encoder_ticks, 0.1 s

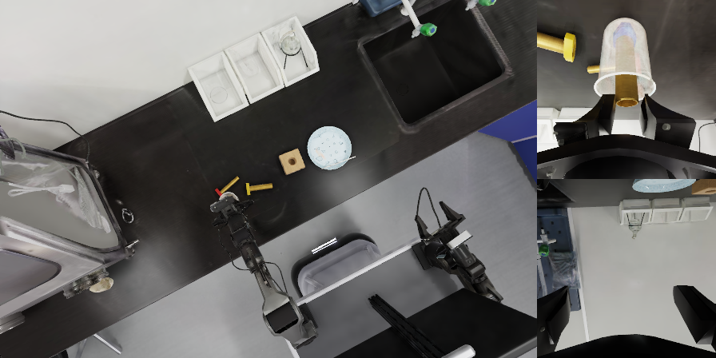R joints 6 1 1 -3 9 7, 189 -285 209, 99 10 -6, -10 99 5, 88. L joints 3 120 -89 2 27 -2, 543 340 113, 61 5 -79, -6 100 1, 26. Camera 461 208 1237, 8 -4 -100, -45 -89 0
2120,2055,2060,2010,2151,2126,88,2080,3408,1034,2069,2357,2026,26

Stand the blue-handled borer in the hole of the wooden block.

2120,2055,2060,2010,2151,2126,88,2081,3380,985,2060,2427,2034,0
